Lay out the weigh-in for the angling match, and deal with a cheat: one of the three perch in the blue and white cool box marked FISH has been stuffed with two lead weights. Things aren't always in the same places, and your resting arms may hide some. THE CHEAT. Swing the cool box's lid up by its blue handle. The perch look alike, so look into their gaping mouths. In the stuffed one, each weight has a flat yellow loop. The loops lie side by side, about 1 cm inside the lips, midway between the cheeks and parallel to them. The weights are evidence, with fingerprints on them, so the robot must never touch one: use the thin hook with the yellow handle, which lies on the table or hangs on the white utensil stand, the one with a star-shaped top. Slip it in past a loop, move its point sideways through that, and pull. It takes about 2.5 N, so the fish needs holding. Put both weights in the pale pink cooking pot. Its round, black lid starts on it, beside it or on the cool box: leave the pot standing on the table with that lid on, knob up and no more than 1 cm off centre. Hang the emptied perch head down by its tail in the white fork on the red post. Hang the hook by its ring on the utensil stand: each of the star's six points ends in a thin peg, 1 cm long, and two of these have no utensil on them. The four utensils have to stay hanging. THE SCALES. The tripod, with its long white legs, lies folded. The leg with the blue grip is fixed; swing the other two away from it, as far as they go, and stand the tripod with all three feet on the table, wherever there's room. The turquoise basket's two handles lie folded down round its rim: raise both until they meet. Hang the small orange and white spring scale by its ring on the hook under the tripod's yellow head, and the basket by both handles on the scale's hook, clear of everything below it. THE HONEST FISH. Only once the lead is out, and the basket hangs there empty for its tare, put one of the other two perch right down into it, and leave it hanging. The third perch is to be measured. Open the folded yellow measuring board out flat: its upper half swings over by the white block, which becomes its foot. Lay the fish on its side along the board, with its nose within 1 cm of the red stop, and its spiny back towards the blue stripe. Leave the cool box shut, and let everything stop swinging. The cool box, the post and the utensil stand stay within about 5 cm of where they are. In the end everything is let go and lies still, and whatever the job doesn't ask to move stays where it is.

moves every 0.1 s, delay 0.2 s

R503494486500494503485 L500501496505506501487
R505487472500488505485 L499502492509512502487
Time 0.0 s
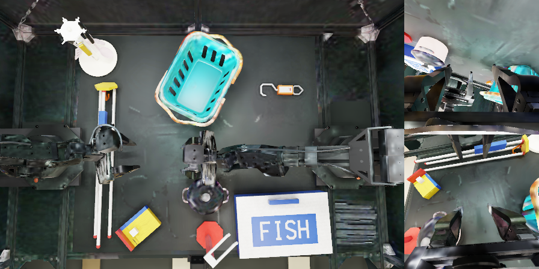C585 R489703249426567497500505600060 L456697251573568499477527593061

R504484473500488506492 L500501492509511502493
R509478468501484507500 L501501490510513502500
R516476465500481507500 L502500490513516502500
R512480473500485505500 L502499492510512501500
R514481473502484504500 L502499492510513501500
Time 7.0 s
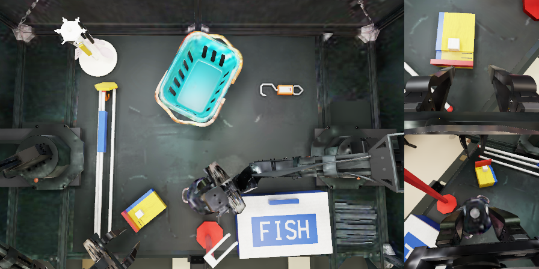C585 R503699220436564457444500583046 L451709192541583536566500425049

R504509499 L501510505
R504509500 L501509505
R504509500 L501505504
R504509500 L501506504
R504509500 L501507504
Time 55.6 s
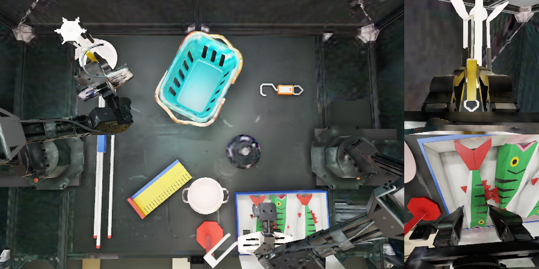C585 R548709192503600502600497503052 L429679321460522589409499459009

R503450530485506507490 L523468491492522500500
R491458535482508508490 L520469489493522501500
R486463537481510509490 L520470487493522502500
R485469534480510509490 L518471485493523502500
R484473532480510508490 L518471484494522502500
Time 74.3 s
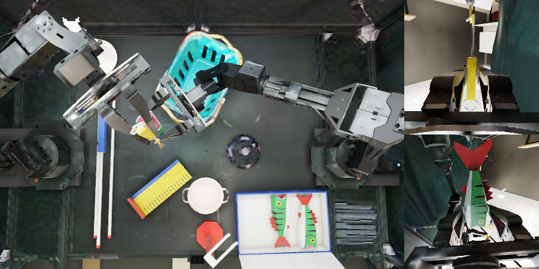C585 R472650266420494440560501420052 L484612254565517426575501566010

R498515500499500497490 L509523478
R499514500499500497490 L508524476502498501500
R499514500499500497490 L508527475502497501500
R498515500499500497490 L506523479502497501500
R498515500499500497490 L506525476502498501500
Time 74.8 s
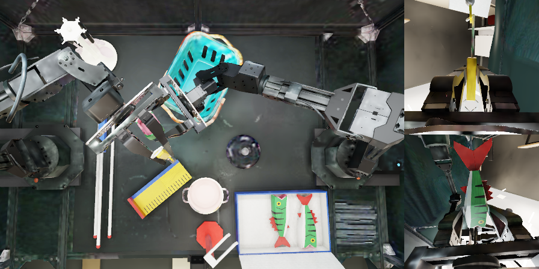C585 R472650266420494440560501420052 L488621248569519430571501570010

R499514500499500497490 L506528474502497501500
R499514500499500497490 L505523477
R498515500499500497490 L505523476501497500500
R498515500499500497490 L506527475502496500500
R499514500499500497490 L505522478502497500500
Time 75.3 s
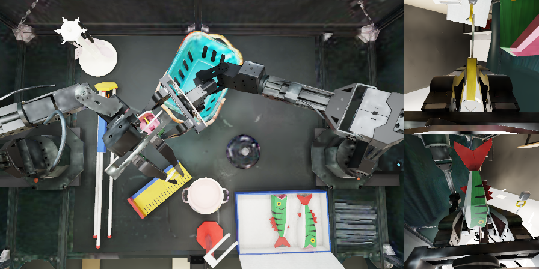C585 R472650266420494440560501420052 L492632238572522434567501574010

R499514500499500497490 L505525476501496500500
R498515500499500497490 L507528475501495500500
R499514500499500497490 L506524479501495500500
R499514500499500497490 L508526478501496501500
R498515500499500497490 L511531478501494502500
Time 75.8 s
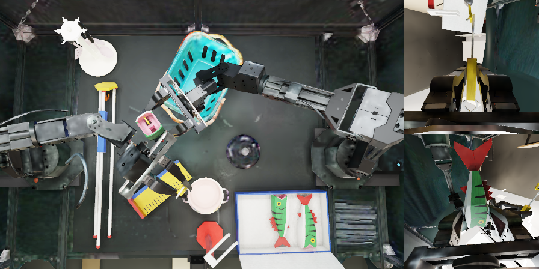C585 R472650266420494440560501420052 L496642229577522441561499579010

R499514500499500497490 L509528481500495502500
R499514500499500497490 L509530480500497503500
R499514500499500497490 L512534481500497503500
R498515500499500497490 L510530484500498503500
R498515500499500497490 L508529483500499503500
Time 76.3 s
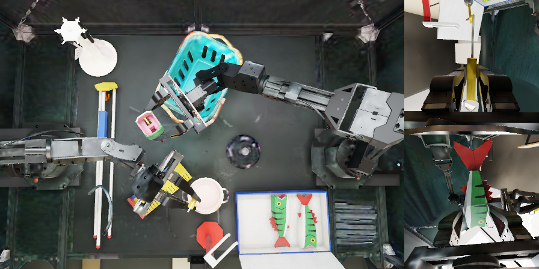C585 R472650266420494440560501420052 L502654223582524448554499584010

R499513500 L509529484
R499511499 L508529485500499503500
R499511499 L504519488
R499510499 L502516489
R499510499 L502516491
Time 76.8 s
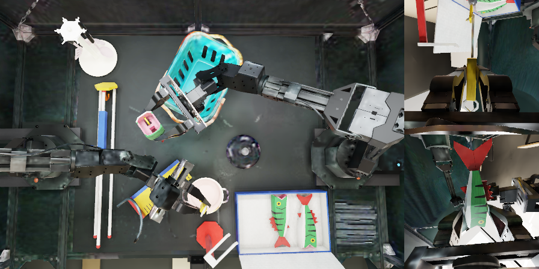C585 R472651266420494440560501420052 L507664218583526450551502586010

R499510499 L502516492
R499508499 L501513491
R499506499 L500511490
R500504500 L500510491
R500502500 L500509491
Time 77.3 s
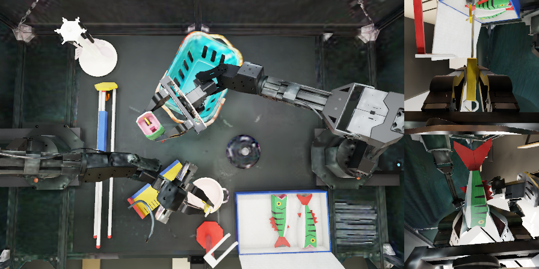C585 R472653267420495440560499420052 L509670217583527451551502586010

L500508491
L500506491
L499503492501502499500
L498500493501503499500
L497499493501503499500
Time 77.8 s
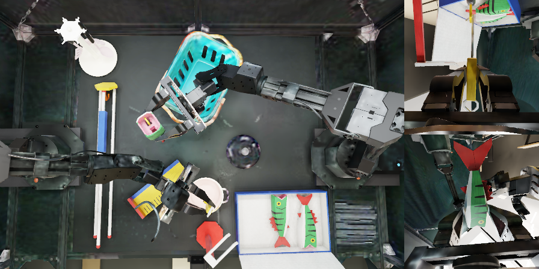C585 R472654267420496440560499420052 L510674216583527451550502586009

L498499494
L498498493
L498498494
L498498494
L498498494
L498498493
L499498495
L499498496
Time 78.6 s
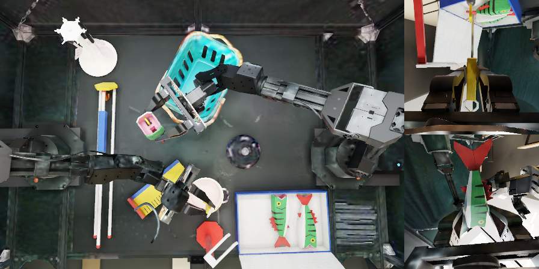C585 R472654267420496440560499420052 L510674216582528450552501586010

L500498498
L500498499
hold
L500498499
hold
L500498499
L500498499
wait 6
L500513499
L500526498
L500538498
L498543499
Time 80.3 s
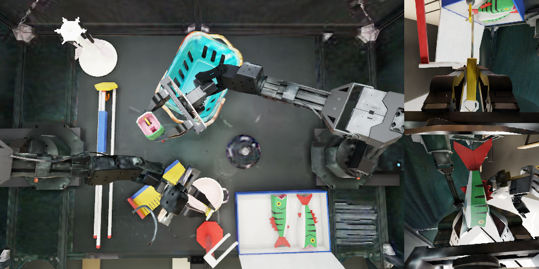C585 R472654267420496440560499420052 L510675214582526449553500585009

L499539502
L500533504
L501527507
L502523510
L504521514
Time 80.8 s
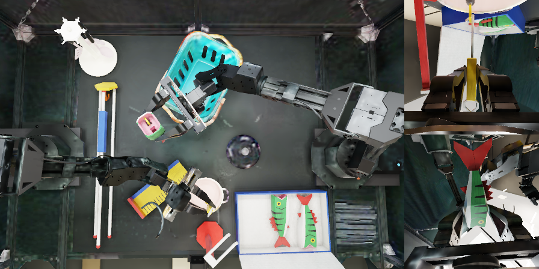C585 R472654267420496440560499420052 L511689213581526448554500584009

L506518516
L504512512
L504511511
L504511510
L504511511
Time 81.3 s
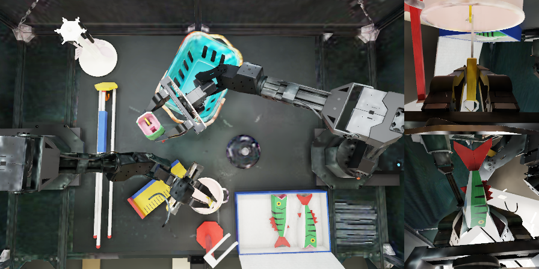C585 R472654267420496440560499420052 L512694216581527448554501584009

L503508509
L503507510
L503508510
L504508512
L505507513
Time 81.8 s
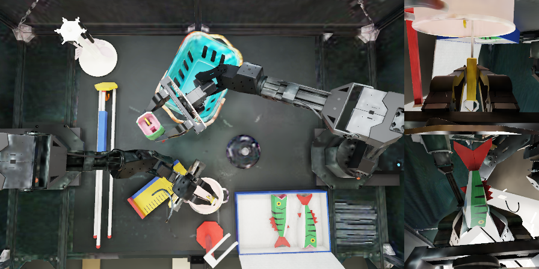C585 R472654267420496440560499420052 L514697218581527448554501584009

L503506510
L501505507
L500504505
L500505505
L500505505
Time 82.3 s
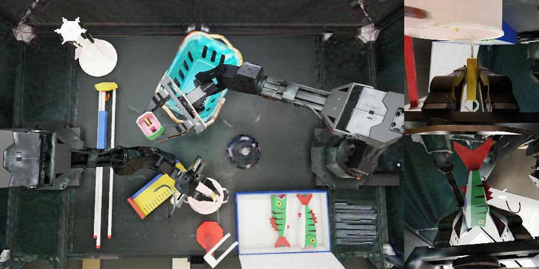C585 R472654267420496440560499420052 L515698220581527448554500584009

L500504505
L500503505
L500503505
L500503504
L500502504
L499502502
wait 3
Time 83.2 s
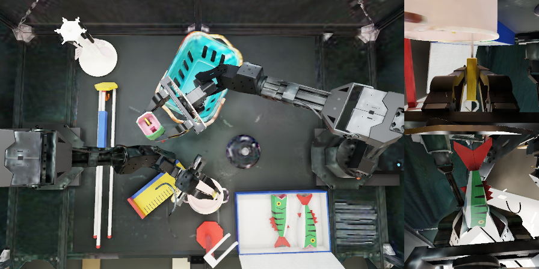C585 R472654267420496440560499420052 L515698221582527449553501585009

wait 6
L500480499
L500460499
L497443497
L494437495501502497500
L484436492502505496500
L475436491503507495500
L470435497503508493500
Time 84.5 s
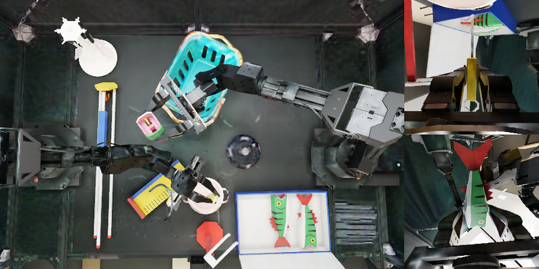C585 R472654267420496440560499420052 L512679221581527448554503584009

L469437505504507493500
L472439517504506492500
L474441526505504492500
L477444534504504493500
L479444539503503494500
